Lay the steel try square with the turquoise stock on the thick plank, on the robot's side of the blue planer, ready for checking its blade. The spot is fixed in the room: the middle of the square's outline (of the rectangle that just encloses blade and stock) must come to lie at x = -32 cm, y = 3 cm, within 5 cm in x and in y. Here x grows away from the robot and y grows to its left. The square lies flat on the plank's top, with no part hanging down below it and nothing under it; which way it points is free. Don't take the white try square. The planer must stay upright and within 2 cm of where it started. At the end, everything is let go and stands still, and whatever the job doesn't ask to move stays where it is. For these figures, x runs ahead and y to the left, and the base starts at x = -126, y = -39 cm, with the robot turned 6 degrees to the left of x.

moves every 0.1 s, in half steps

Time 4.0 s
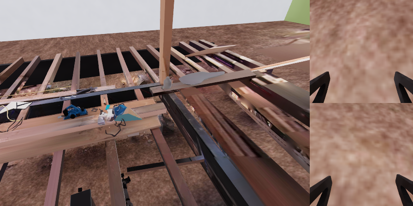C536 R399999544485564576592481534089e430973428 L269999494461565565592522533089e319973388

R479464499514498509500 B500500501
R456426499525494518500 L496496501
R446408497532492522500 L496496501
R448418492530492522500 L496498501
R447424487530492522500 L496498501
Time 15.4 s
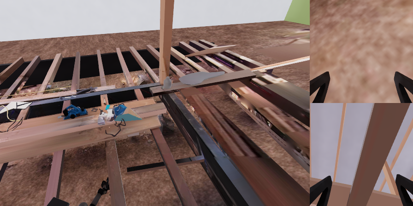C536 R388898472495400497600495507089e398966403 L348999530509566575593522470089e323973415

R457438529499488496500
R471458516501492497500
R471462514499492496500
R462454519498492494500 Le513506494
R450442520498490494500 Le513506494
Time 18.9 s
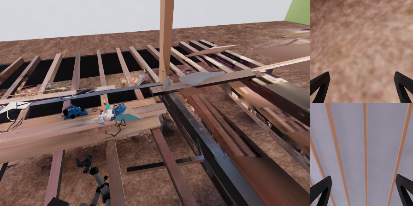C536 R333806476475403500592477533089e389903429 L342999524500569573596521481089e326976411

R502392461501502508500 L476422464493482498500
R509394451504500511500 L477416468495482497500
R509396443502498514500 L471412469496482499500
R503404438502498512500 L478412471496482499500
R506404435504498511500 L477404476496482499500
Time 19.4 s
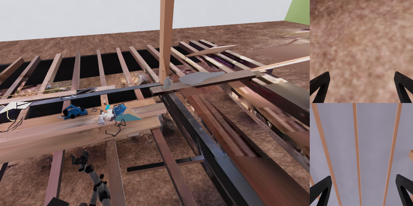C536 R338780463487401498594488533089e385887426 L336988515490574566598518495089e330976412

R501444458502498508500 L488438489500490500500
R493484483 L494470500
R493504504 L498496501
R501502508
R501502508
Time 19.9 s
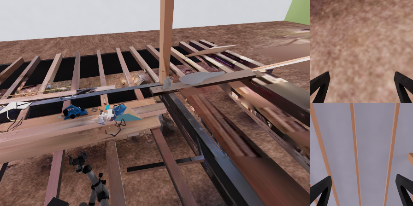C536 R337775458489401497593489534089e383883424 L335981514489574567598517498089e329975415

R501502508
R499502504
hold
hold
R501466502 L499464503
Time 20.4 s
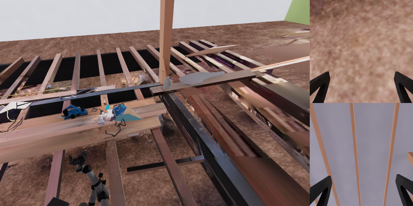C536 R337775460490401498594490534089e383882424 L335981514488574567598518498089e329974415

R501434502499500498500 L500434506506500500500
R498440492 L499438503498498501500
R488448481505498496500 L501438502
R496448495 L503440501
R509438508e515428501 L501434502
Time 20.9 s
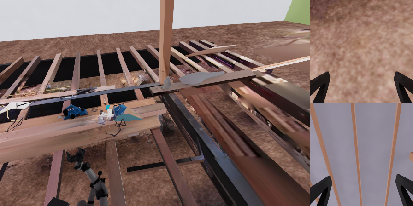C536 R336763459489401498593489535089e383871423 L334970514488574566598518498089e329964415

R508438504e515426500 L503434501
R499436496 L503432501
R495436491 L503430501
R495436491 L503430501
R495434491 L503430501
